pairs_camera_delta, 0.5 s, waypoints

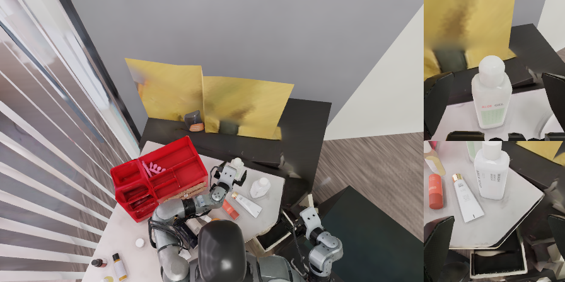R 296 265 898, -39 -34 85, 88 -42 24, 82. L 97 108 1011, 48 -61 63, 87 44 -24, 82. Camera 1120, 0 -47 -88

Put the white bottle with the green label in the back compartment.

L: position x=-3 y=-12 z=-7 rotation rx=+1.5 ry=-0.4 rz=-1.1
